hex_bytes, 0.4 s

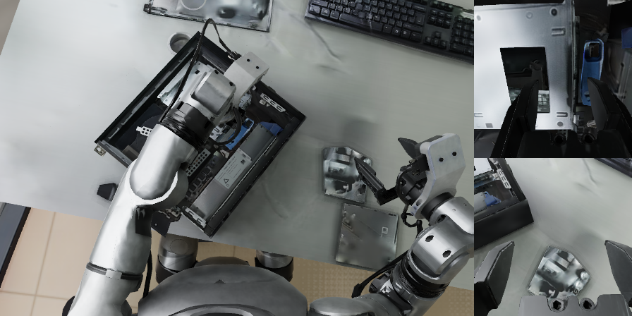R 279 516 106, -32 58 75, 92 0 39, 84. L 22 622 200, 18 98 12, 79 -7 -61, 46. Camera 709, 6 98 18, 100 -6 0

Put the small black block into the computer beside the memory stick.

80080080080080080000058B6D44EA7BC88A99C728
